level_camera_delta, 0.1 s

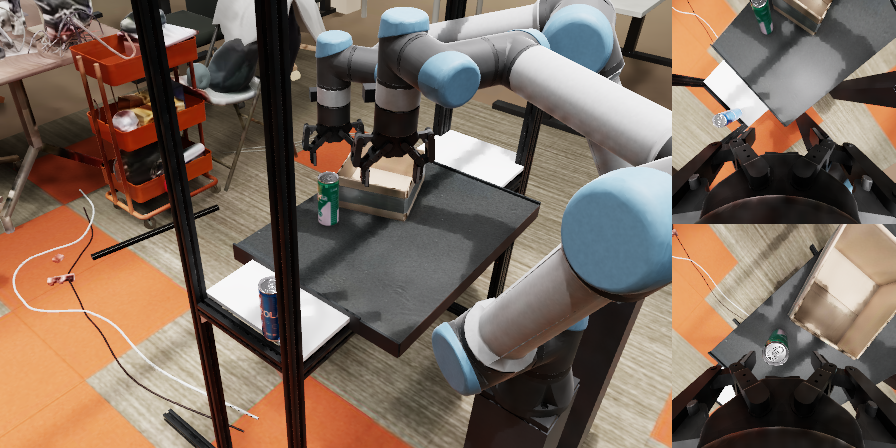R -3 730 1251, 0 100 0, 98 0 17, 85. L 102 586 934, -1 100 2, 99 1 15, 85. Camera 903, 0 59 81, 100 0 0

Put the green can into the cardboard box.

R486515485500500500500 L500500500
